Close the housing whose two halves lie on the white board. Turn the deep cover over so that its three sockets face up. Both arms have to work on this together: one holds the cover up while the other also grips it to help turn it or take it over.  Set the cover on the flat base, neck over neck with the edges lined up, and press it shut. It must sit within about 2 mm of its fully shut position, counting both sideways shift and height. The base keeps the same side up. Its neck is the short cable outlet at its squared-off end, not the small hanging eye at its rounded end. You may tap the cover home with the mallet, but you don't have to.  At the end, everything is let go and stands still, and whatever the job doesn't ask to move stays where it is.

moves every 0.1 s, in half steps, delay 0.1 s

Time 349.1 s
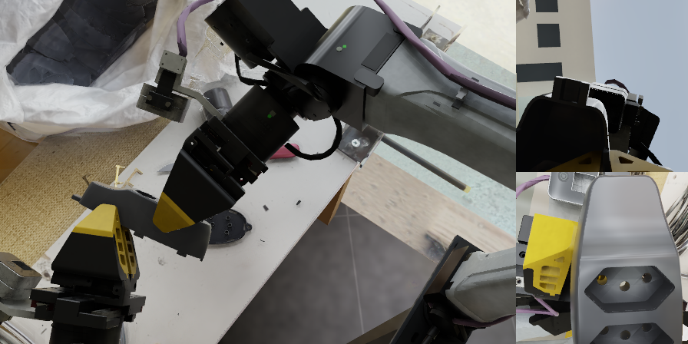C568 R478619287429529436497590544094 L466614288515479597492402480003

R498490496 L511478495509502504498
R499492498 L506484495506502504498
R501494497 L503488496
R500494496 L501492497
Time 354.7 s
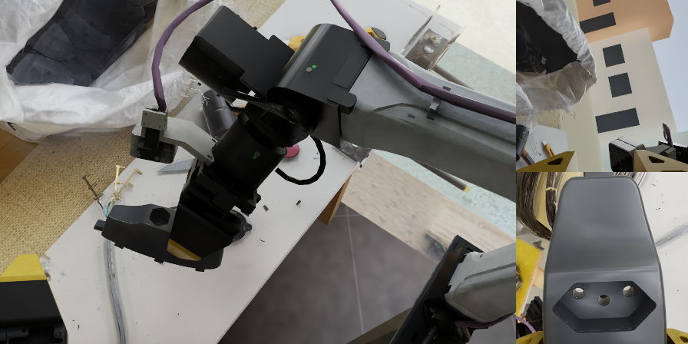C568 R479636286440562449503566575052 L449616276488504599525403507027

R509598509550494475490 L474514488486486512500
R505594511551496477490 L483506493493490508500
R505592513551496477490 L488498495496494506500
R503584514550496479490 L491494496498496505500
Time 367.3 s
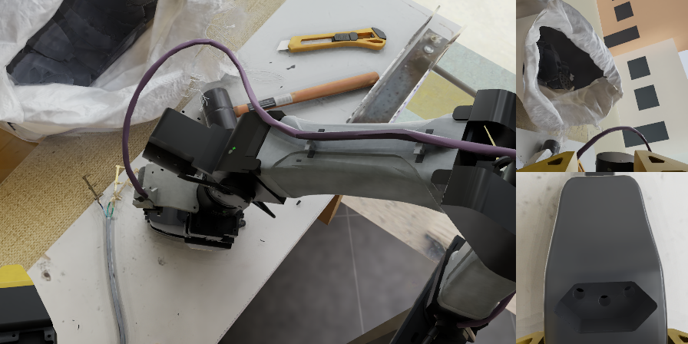C568 R480680306470595504508498600052 L445618274480511597530406516027

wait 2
R502502499
R500506500
R500508500
R500510500
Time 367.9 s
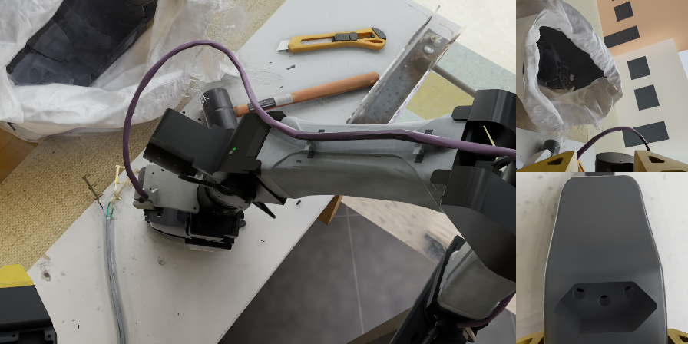C568 R480680306470595504507498600052 L445618274480511597530406516027

R500510500
R500510500
R502512499
R502514499
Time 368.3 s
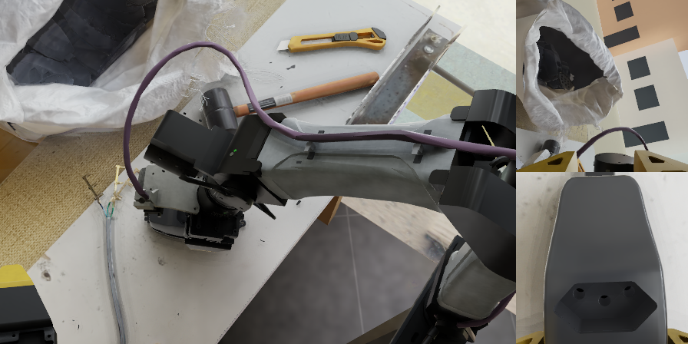C568 R480681306469595505507498600052 L445618274480511597530406516027

R504516498498498496490
R508518498
R510522497496498493490
R512524496495500491490
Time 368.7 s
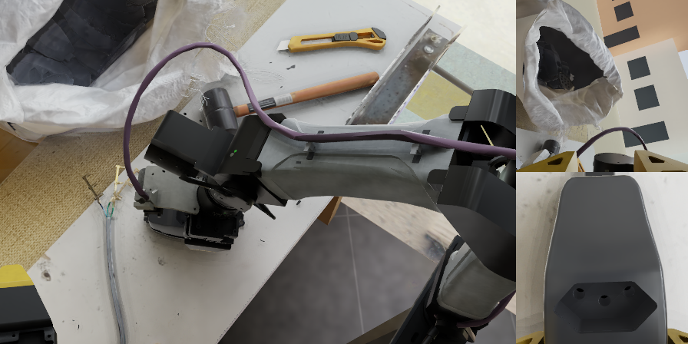C568 R480681306469595504507498600052 L445618274480511597530406516027

R511520495497500490490
R509516495496500493490
R510516497496500493490
R509516495496500493490
R509516495498500492490
R509516495498500492490
R509516495498500492490
R509516495496500493490
R505506497498500496521
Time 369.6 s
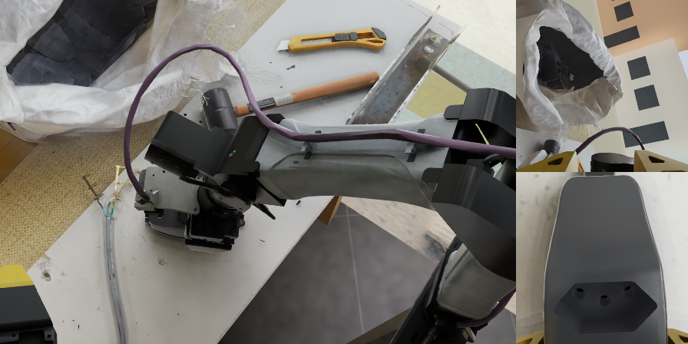C568 R480682306469595504507498600052 L445618274480511597530406516027

R500496500500500500521
R500488500500500500519
R500474500
R504450500
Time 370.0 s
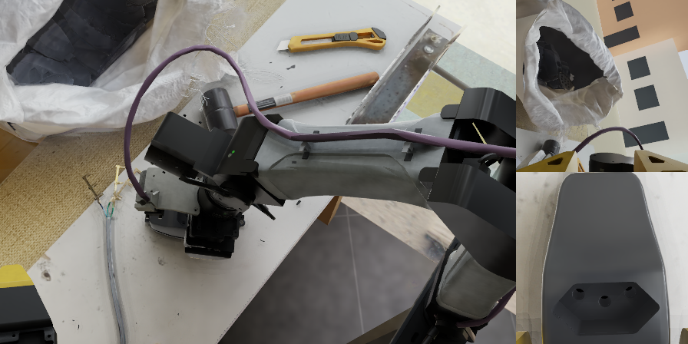C568 R480683306470595504507498600071 L445618274480511597530406516027

R507426501
R521396503503500505500
R539378503504500507500
R568386497
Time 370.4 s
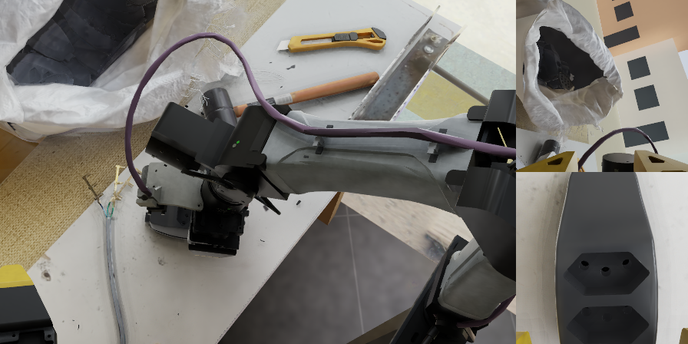C568 R483676306471596503507499600071 L445618274480511597530406516027

R588402492
R586420488
R576436486
R551460485497496495500
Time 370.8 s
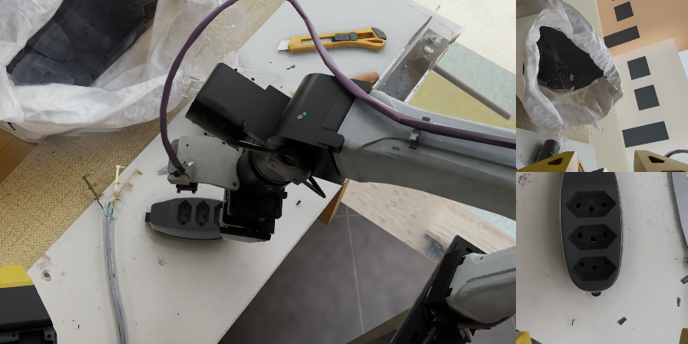C568 R494661306468595505508497600071 L445618274480511597530406516027

R529476487
R512480492
R503478496
R499478498
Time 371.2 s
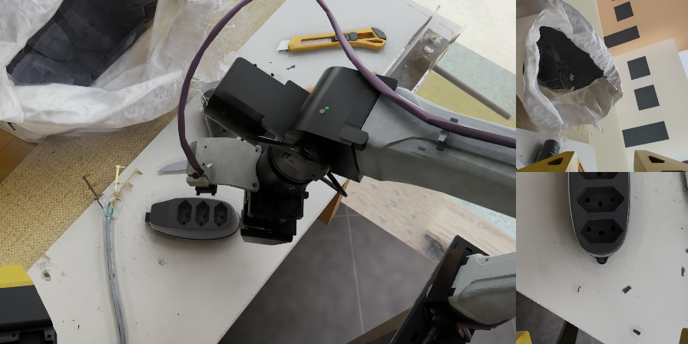C568 R499660305472596503507499600071 L445618274480511597530406516027

R497476499503500505500
R498478501503500505500
R496480502503500505500
R498490501
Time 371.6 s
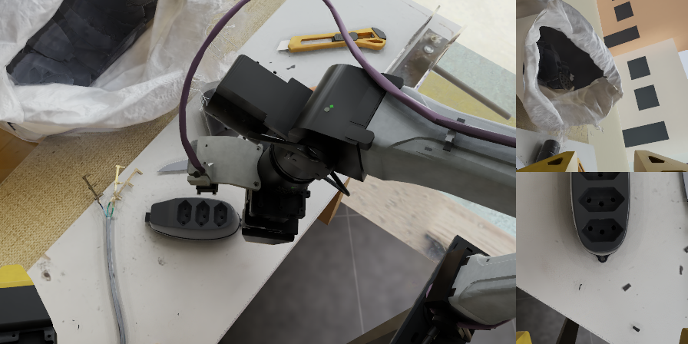C568 R499658305471596504507498600071 L445618274480511597530406516027

hold
hold
hold
hold
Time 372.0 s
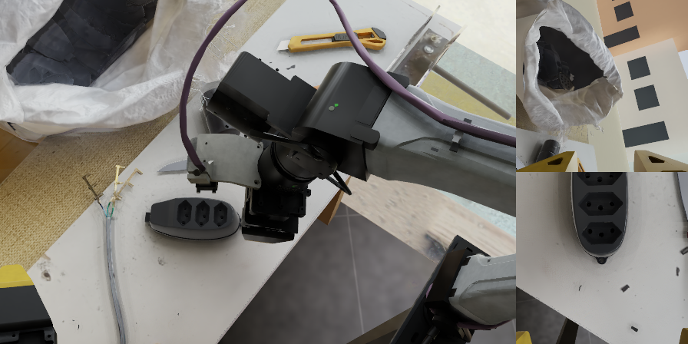C568 R499657305470595504507498600071 L445618274480511597530406516027

hold
hold
hold
hold
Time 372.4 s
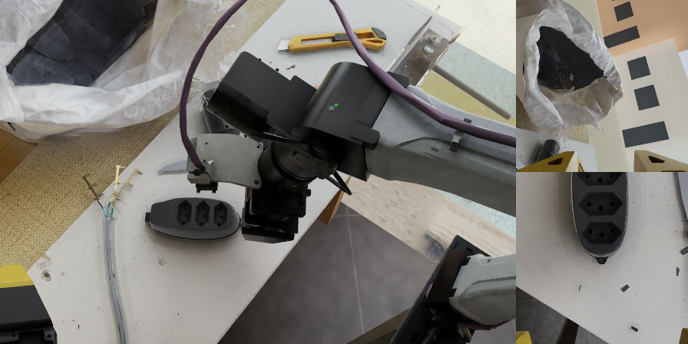C568 R499657305470595504506498600071 L445618274480511597530406516027

hold
hold
hold
hold
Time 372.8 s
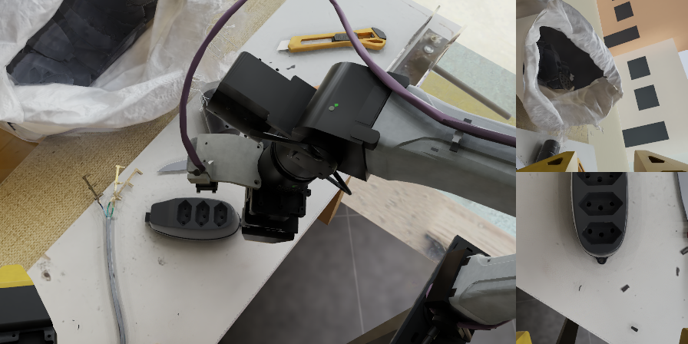C568 R499657305470595504506498600071 L445618274480511597530406516027

hold
hold
hold
hold
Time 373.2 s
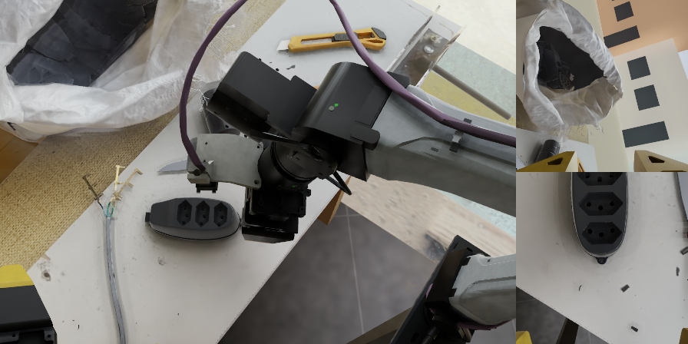C568 R499657305470595504506498600071 L445618274480511597530406516027

done
